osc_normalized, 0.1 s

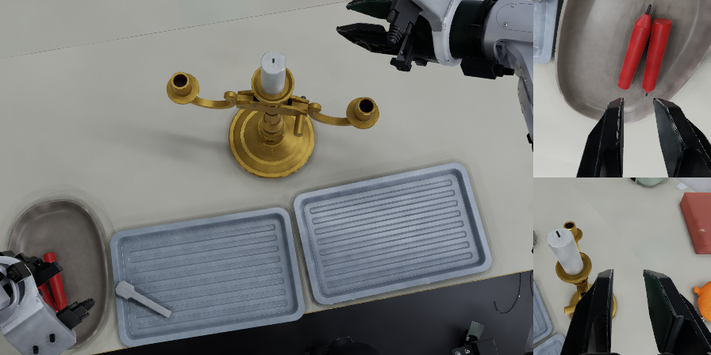R 403 -82 265, 49 72 -50, 82 -57 -1, 22. L 256 302 66, 22 1 -98, -41 91 -8, 21. Camera 142 50 822, 22 -4 -97, -19 -98 0

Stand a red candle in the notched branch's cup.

[0.000, 0.000, 0.000, 0.000, 0.000, 0.000, 0.44, -0.007, 0.009, -0.008, 0.018, -0.005, -0.014, 0.48]
